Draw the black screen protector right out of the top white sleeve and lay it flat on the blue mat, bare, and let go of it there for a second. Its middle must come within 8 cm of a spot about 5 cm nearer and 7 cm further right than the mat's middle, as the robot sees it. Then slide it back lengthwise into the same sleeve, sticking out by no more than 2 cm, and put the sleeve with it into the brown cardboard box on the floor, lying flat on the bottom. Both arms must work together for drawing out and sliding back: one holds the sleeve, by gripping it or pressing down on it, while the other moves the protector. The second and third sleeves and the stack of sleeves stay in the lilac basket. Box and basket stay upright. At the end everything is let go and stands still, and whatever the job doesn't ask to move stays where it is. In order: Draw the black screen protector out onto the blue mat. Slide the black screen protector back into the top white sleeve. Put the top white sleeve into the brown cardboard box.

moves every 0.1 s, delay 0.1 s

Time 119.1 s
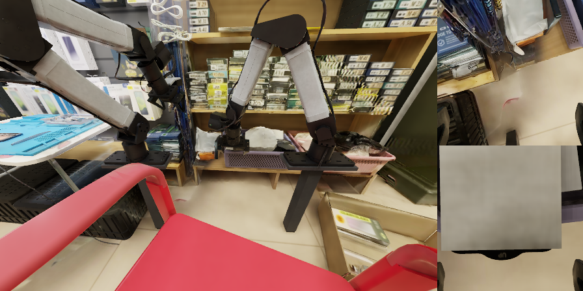C530 R517597402509591541599498484097 L450543407517587545593500464098

hold
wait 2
R499501502
R498501504
R499501509
R501501512
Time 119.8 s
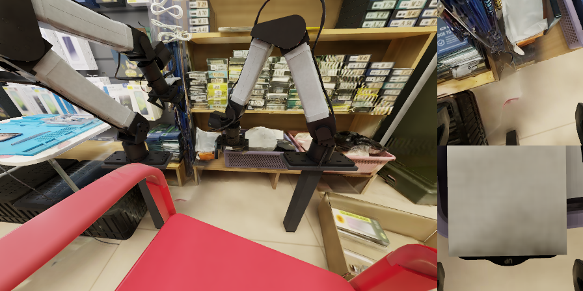C530 R516597404508591542599499484097 L450543407517587545593500464098

R503502514
R502502514
R501502508498499500495
R499502502498498500495
R498502498
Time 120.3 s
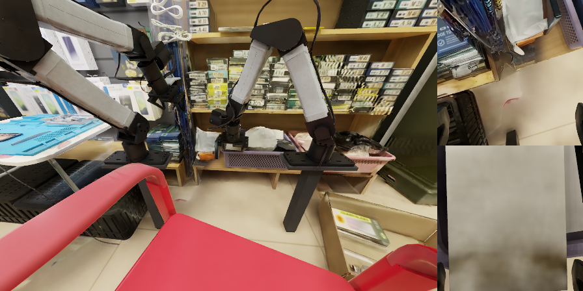C530 R517597410509590542598498482094 L450543407517587545593500464098

R498502497
R499502497
R499502497
R499502497498500500495
R499502497498500500495
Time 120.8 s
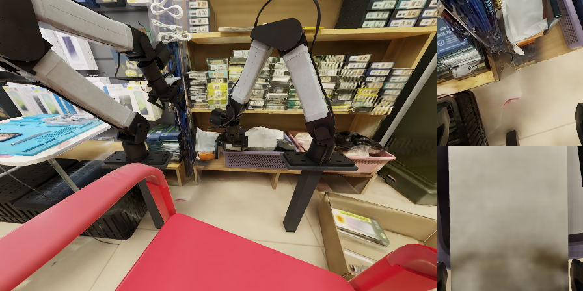C530 R517597410509591541599498484092 L450543407517587545593500464098

R499502497498500500490
R501502496498500500490
R501503496498500500492
R501502497
R501502496
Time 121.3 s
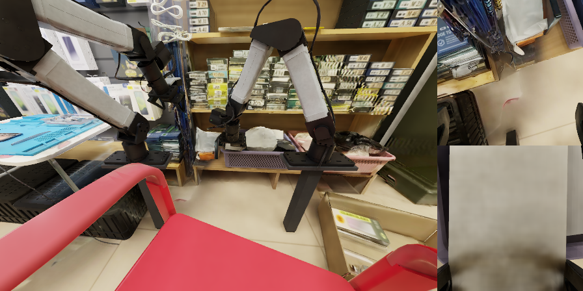C530 R516597410508591541599499484080 L450543407517587545593500464098

R501502496
R501502496499500500495
R502502496499500500505
R501502497
R501502496
R501502496
R501502496
R501502497
R502500496
R502498497
R502490497
R503482497
R504471496
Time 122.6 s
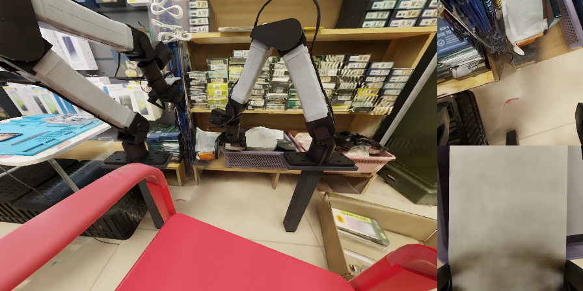C530 R516597410508591541599498484080 L450543407517587545593500464098

R503462498
R502465500
R502472500
R502483500
R502488500
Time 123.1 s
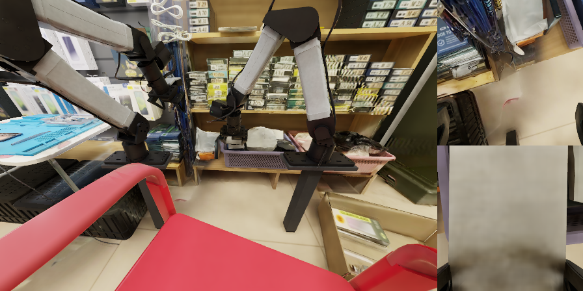C530 R517588409509591540599498484080 L450543407517587545593500464098

R499489501
R498489502
R497489503
R496489504502500502500
R496489504502500502500
R496489504502500502500
R496489503502500502500
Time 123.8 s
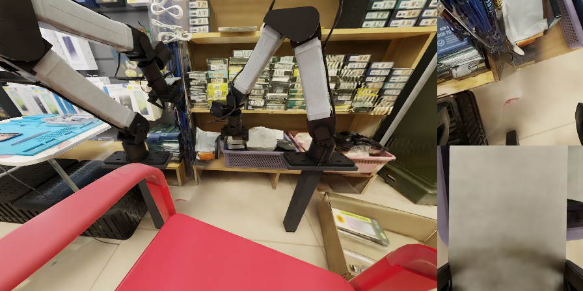C530 R518588408510591539599496484080 L450543407517587545593500464098

R497489503502500502500
R497490503502500502500
R497491503
R497492503
R497492503
R497492503
R497492503
R498492503
R498493502
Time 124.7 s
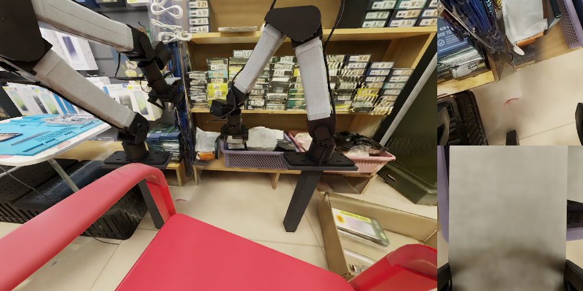C530 R518586409510591539599497484080 L450543407517587545593500464098

R498495502
R500497501
R500498501
R500498501
R500498501
R500498501
R500498501
R505495500500502501500
R510492498500504501500
R525486493499509501500
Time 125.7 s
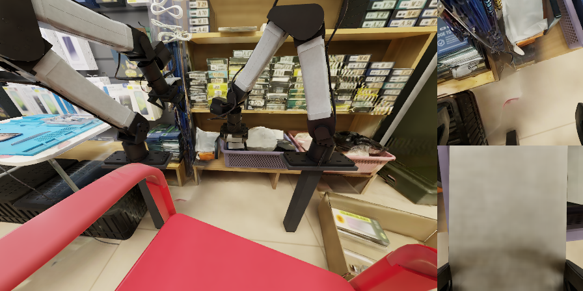C530 R517584409508591540599499483080 L450543407517587545593500464098

R540483487498514500500
R561479480495521499500
R573476478494526499500
R585478478493529499500
R591482477493530498500
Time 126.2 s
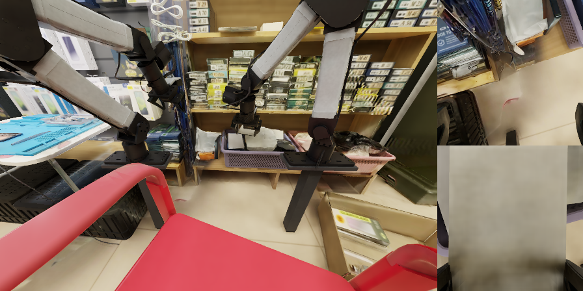C530 R534572407512591539593503463080 L450543407517587545593500464098

R595491478492530498500
R596497480491528498500
R594503480491524499500
R590507479491518499500
R584510474492510499500
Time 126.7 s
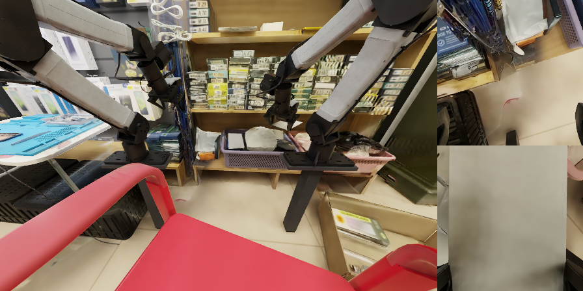C530 R573565404526592528567504426080 L450543407517587545593500464098

R580512472493504500500
R575515469495497500500
R573516470497491500500
R569518470498486500500
R569517473500483500500
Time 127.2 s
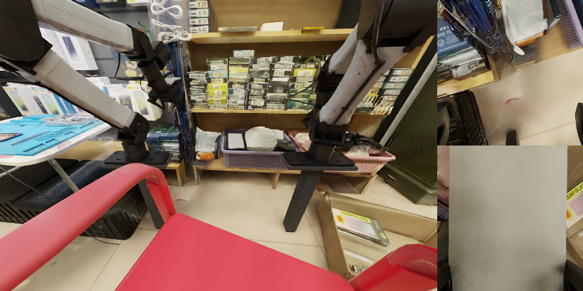C530 R610568389531594515548499412080 L450543407517587545593500464098

R563519472502479499500
R560522470503476499500
R554523464505473497500
R551523460507471495500
R549523453508470493500
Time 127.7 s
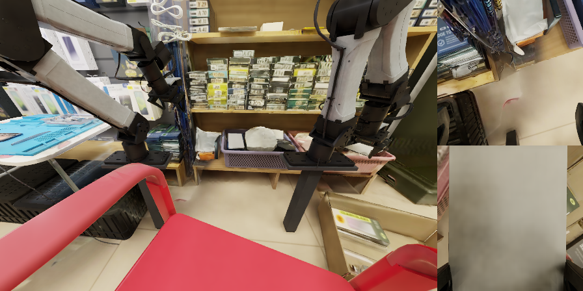C530 R634578367524596514553500415080 L450543407517587545593500464098

R547524448508468492500
R544526445507468491500
R541528443507468491500
R538530442507469492500
R534532442507470494500
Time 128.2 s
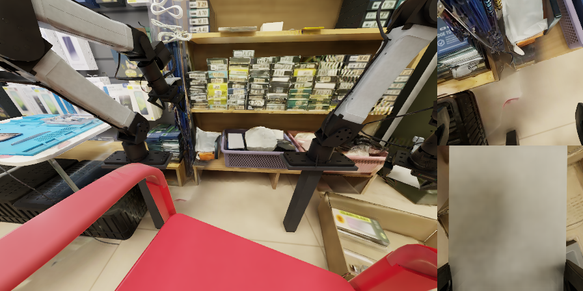C530 R652589337522595523571501429080 L450543407517587545593500464098

R528534443508472497500
R523535446509473499500
R517540455510476500500
R512545464511479502500
R504551480511483503500
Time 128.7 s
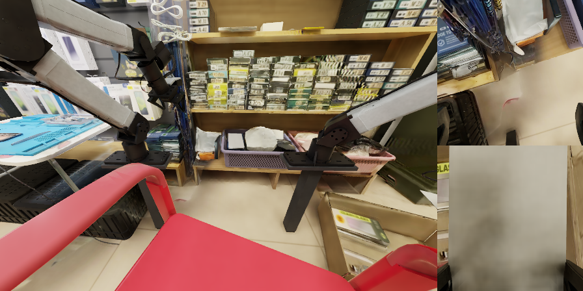C530 R670602304521594527587495450080 L450543407518587545593500464098

R500556489512487504500
R493553503512491504500
R492550509511494504500
R489538515511497504500
R491530516510499503500
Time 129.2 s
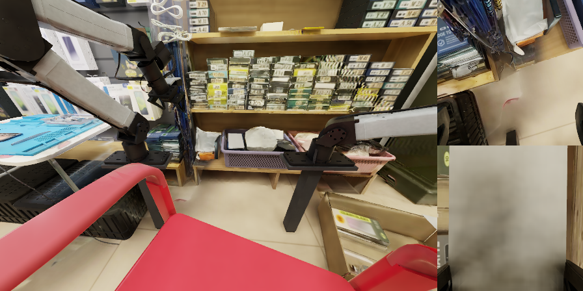C530 R674620293516593532592497462080 L450543407518587545593500464098

R491520517509500502500
R491515517509500502500
R491513517509500502500
R491513517509500502500
R490513518509501502500
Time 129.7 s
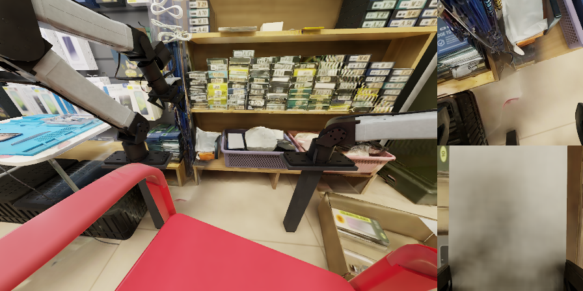C530 R674623293516593532593497463080 L450543407518587545593500464098

R489514519510501503500
R489514519510501503500
R489514519510501503500
R488514519510501503500
R488514519510501503500
R489512517508501503500
R492508514507501502500
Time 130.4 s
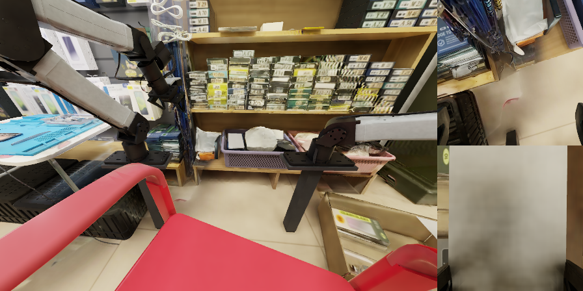C530 R674624294515593534593499463080 L450543407518587545593500464098

R493507513507501501500
R493507513507501501500
R493507513506501501500
R493507512506500502500
R493507512506500502500
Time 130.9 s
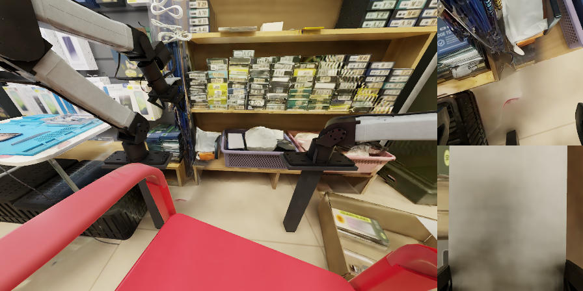C530 R674624294515593535593499463080 L450543407518587545593500464098

R493507512506500502500
R493507512506501502500
R493507512506501502500
R493507511505501501500
R495505510505501501500
R494505510505501501500
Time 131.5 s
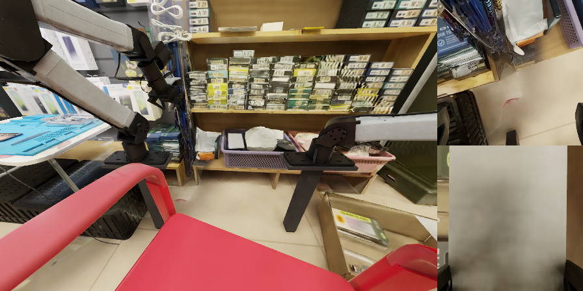C530 R673625295514592536593500463080 L450543407518587545593500464098

R494505510505500501500
R494506509505500501500
R495513511505501501500
R496520512505501501500
R498533513505501501500
R502542514504501501500
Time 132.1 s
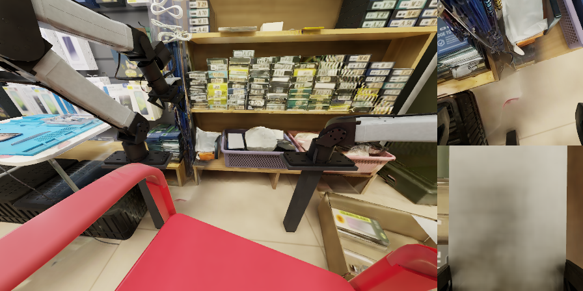C530 R672627296514592538593501463080 L450543407518587545593500464098

R505541513504501500500
R505542514504501500500
R508541517503501499500
R508536517503501499500
R507538519503501499500
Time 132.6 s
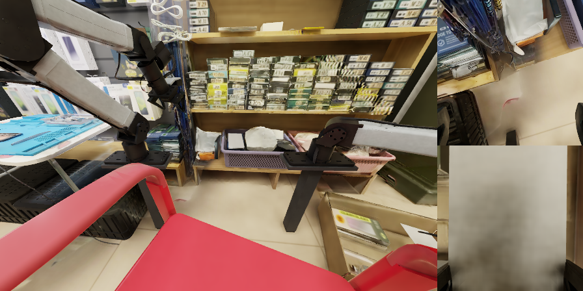C530 R673643297513591539593503463080 L450543407518587545593500464098

R507541518503501499500
R506531515
R503530515503501500500
R502529515503501500500
R504530513
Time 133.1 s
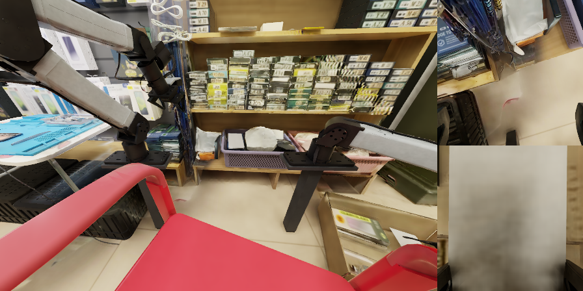C530 R674656300514591539593502463080 L450543407518587545593500464098

R500530516504501501500
R497525516504500502500
R497520515505500502500
R496512515505501502500
R496509514504501502500
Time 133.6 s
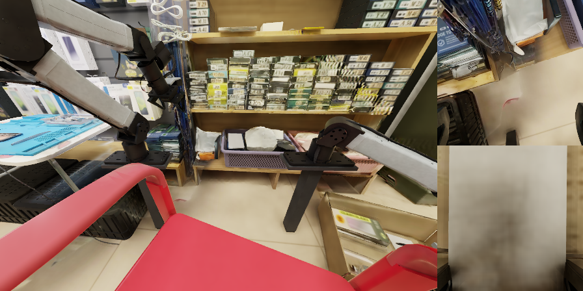C530 R676665300515591538593500462080 L450543407518587545593500464098

R492509516505500503500
R492509516505500503500
R492509516504500503500
R491509516504500503500
R491509516504500502500
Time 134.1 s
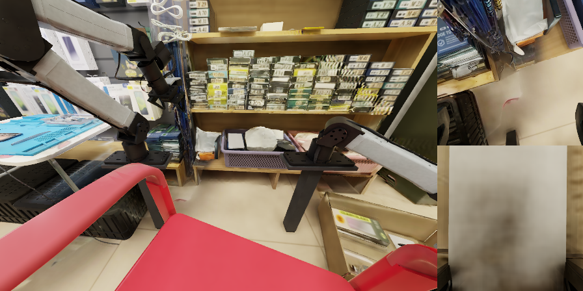C530 R677665300516591538593500462080 L450543407518587545593500464098

R492509516504500502514
R491509516504500503513
R492509516504500503508
R492509515503500503500
R492509515503500503500
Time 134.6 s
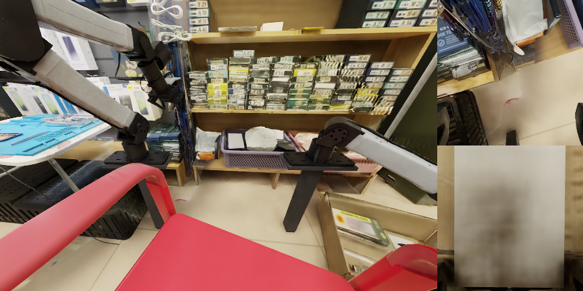C530 R677665300516591539593500462092 L450543407518587545593500464098

R492509515503500503500
R492509515503500503506
R492509515503500503506
R493507514503500502500
R495505512503500502500
R496502511502500503500
R497499510502499503500
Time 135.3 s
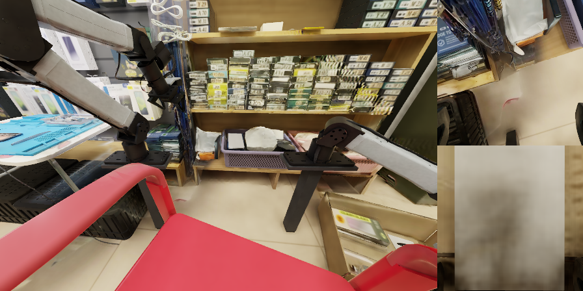C530 R677665301516590540592500461097 L450543407518587545593500464098

R497491510502499503500
R497483510502499503500
R496466509502499503500
R501449502
R510427490497500497500
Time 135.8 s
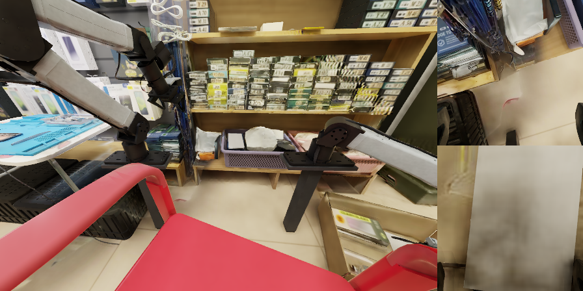C530 R669662308508589546592511463097 L450543407518587545593500464098

R521413479495501493500
R524433477494501492500
R519437479495501493500
R507439488497500496500
R497445494
